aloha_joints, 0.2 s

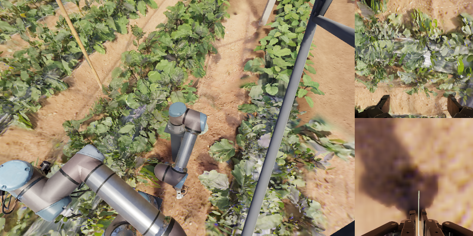R joints 175 37 75 -203 -87 3, -120 13 90, -5 3 -100, -99 13 6, 12. L joints 73 -127 113 -102 -82 -16, 366 362 1214, 46 -1 -89, -1 100 -1, 88. Camera -215 348 1941, 17 -52 -83, -95 -32 0
[1.271, -2.209, 1.965, -1.772, -1.438, -0.278, 1.00, 3.048, 0.639, 1.312, -3.543, -1.515, 0.053, 0.13]

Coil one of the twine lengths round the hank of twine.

[1.271, -2.209, 1.965, -1.772, -1.438, -0.278, 1.00, 3.047, 0.643, 1.310, -3.542, -1.515, 0.053, 0.13]
